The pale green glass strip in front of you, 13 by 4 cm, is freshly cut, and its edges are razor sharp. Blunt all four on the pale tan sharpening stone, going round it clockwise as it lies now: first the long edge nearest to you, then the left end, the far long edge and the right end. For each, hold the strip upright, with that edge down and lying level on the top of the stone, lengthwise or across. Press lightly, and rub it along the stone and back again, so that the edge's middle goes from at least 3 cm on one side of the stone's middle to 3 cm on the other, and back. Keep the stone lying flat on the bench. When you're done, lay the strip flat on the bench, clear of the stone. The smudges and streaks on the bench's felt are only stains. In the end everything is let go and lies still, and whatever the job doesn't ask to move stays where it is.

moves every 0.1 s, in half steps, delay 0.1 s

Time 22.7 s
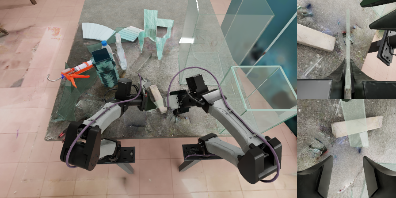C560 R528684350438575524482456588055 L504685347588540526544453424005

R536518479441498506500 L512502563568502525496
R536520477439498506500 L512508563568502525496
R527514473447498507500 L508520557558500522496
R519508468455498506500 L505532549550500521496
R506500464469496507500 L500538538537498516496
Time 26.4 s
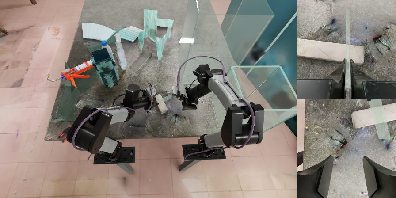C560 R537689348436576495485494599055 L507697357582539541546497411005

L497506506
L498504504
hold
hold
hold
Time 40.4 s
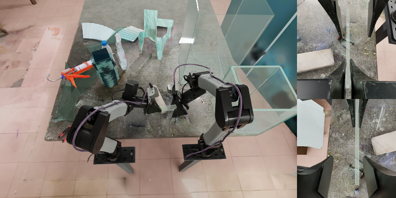C560 R524695340421555473489531595055 L511691344595532503510481402005

R498484524518500504485 L502498502
R498484524518500504460 L502496502
R498484524518500504460 L502496504
R498484522516500504472 L501498506
R497482512512500503495 L498502516506496505496
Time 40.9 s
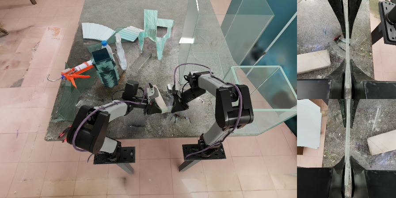C560 R524695342420555475489527596006 L511691342595530500507478403005

R497482512510500503495 L498502516508496505496
R497482512510502503495 L498502516508496503496
R497482512510502501495 L498502516508496503496
R497482512510502501495 L498502516508496503496
R497482512510502503495 L498502516508496503496
R497482512510502503495 L498502516508496503496
R497482512510502501495 L498502516508496503496
R497482510510502501495 L499502514508496503496
R497482510510502503495 L499502514508496503496
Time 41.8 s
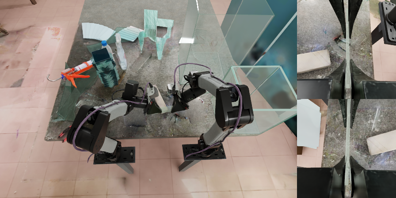C560 R524695342420555475489526596005 L511691342595530500507477403005

R497482510508502503495 L499502514508496503496
R497482510508502503495 L499502512508496503496
R497482510508502503495 L499502512508496503496
R497482510508502503495 L499502512508496503496
R497482510508502503495 L499502512508496503496
R497484508508502503495 L499502512508496503496
R497484508506502503495 L499504512506496505496
R498488504 L499504508
R496488504 L497506506
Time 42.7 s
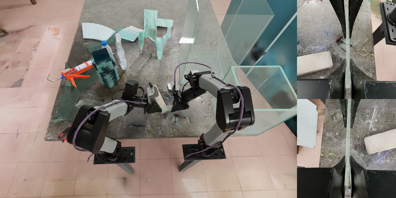C560 R524694343421557477489523597005 L511690343596529501507480402005

R496488502 L498506504
R496490502 L498506504
R496490502 L498506504
R496490502 L498506504
R496490502 L498506504
R496488500 L498506504
R496488500 L498506502
R496490500 L498506502
R496490498 L498506500
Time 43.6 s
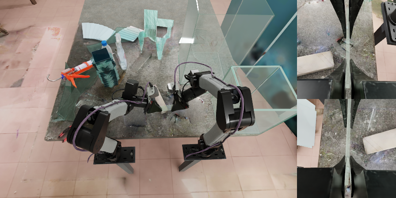C560 R524694344421557478489521597005 L511690344596530502508481402005

R496490498 L498506500
R496490498498500502515 L498506500
R496490498498500502515 L498506500
R496490498498500502513 L498506500
R498492500 L501504492494500499496
R498492498 L501504492492500499496
R498494498 L501502490492500499496
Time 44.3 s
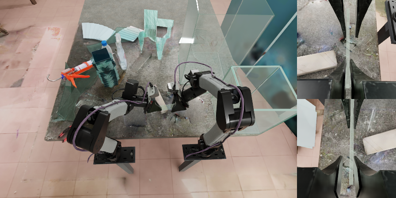C560 R524694344420556478489522597019 L511691345595531504509484402005

R498494496 L501502490492502499496
R502484502502502498500 L501502490492502499496
R503472508509502495500 L501502490492502499496
R503474508509502495500 L501502490492502499496
R504484504505502494500 L499504488490502499496
R504500498501500494480 L501504486490502499496
R504506498499500494480 L501504486490502499496
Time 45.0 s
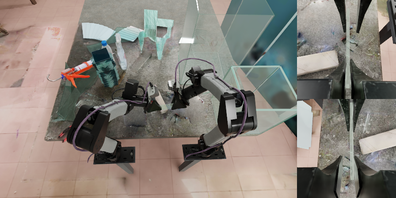C560 R524689346420557482491517598015 L511691345595531504510485402005

R504506496496498496490 L499504490492500499496
R505506494496500496500 L499504494492500499496
R505506494496500496500 L499504494492500499496
R505506494496500496500 L499504494492500499496
R505506494496498496496 L499504494492500499496
R505506494496500496496 L499504494492500499496
R505506494496500496496 L499502494494500499496
R505506494496500496496 L499504494494498499496
R505506494496500496496 L499504494494498499496
R505506494496500496496 L499504494494500499496
R503506494 L499504494494500499496
R505506494 L499504494
R505506494 L499504494
R505506494 L498504496
R505506494 L498504496
R503506494 L499504494
R503506494 L498504496
R503506494 L498504496
R505506494 L498504496
R505506494 L498504496
R503506494 L498504496
R502506496 L498504496
R502506496 L498504496
R502506496 L498504496
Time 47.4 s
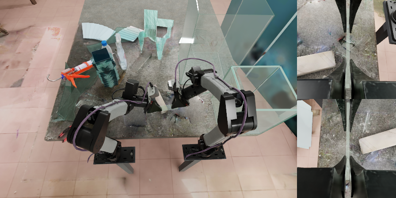C560 R524690346420558482491518598005 L511691344595531502508482402005

R502506496 L498504498
R502506498 L498504498
R502506498 L498504498
R502504498 L498502498
R502506498 L498502498
R502504498 L498502498498498500514
R502506498 L498502498498498500512
R502504498 L498502498498500500509
R502504504 L501500494
R502504504 L500500496
R502504504504496500496 L500500496
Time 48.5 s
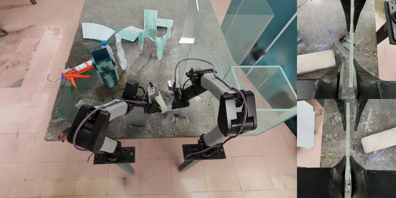C560 R524690345421558481492520598005 L511691345595532503510481402016

R500504504 L500500496500502500514
R499504506504496500496 L500500496500502498514
R499504508506496501496 L501498494502502498508
R499504514510496501496 L501496492
R499504514510496501496 L501498492
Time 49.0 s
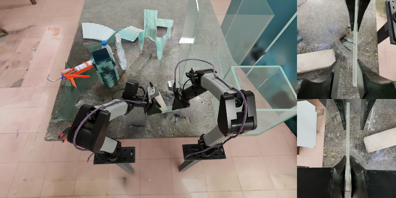C560 R525690344421558480492523597005 L511691345595532504511481402030

R499504514510496501496 L501496492
R499504514510496501496 L483492492502504498524
R499504514510496501496 L465486490502504498524
R497480526510506499496 L441474486500504498515
R496458536508516497496 L432458479503510494500
R496452540508518497496 L446450473505516490500
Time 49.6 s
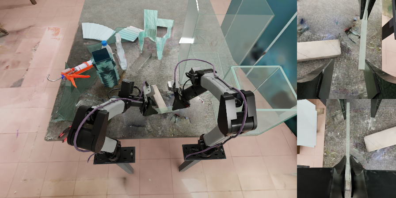C560 R525689344422559480493523597005 L503692347593536509517480404053

R498434544509526495496 L459456464503518488500
R500424544507532495496 L471462451501520488500
R498440536485542492496 L490460457507514489500
R497460526464548494496 L509458467515506491500
R498484516434562496496 L528452477527498495500
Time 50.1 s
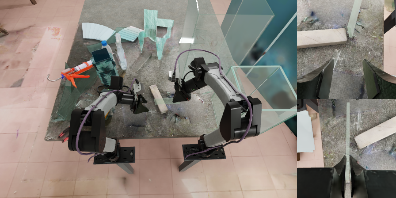C560 R525679350423563493511525596005 L493688348592537511517485403053

R499494512416574494496 L534454485534490499500
R498498516404582495496 L540460498540484504500
R500496518400588494496 L537462510542480506500
R502492522398592494496 L534462519544476506500
R500490522398592494496 L530460523546474507500
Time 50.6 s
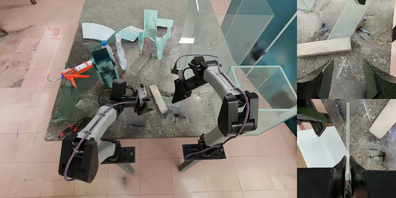C560 R524678348423563491544563564005 L498682347589538524524506403053

R498492522398592494496 L528460525547472509500
R498494522396592494496 L526460527549470509500
R500498520404584497496 L525458529551468509500
R500504516412576497496 L521458530552468507500
R501482528440564496496 L517454530552468507500
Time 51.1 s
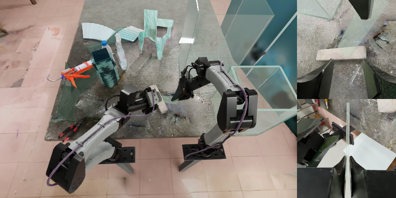C560 R524675349423563493563576488005 L504677349581537546535533412053

R502458538464554494496 L513452531552470505500
R504448545484544494496 L509452527546474503500
R507436547496538496496 L508462525538480502500
R508438543502532496496 L508470523532486501500
R508446537502528496496 L510476517526490501500
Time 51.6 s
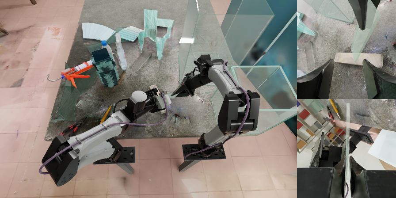C560 R523669353424565499556565449005 L508672354569528567545555430053

R509456533502524496496 L513476509524494500500
R509462529504520496496 L514476503520498498500
R509466529506518497496 L514476501518500498500
R507468527508516497496 L514478501519502496500
R508472525510512499496 L514478497515504495500
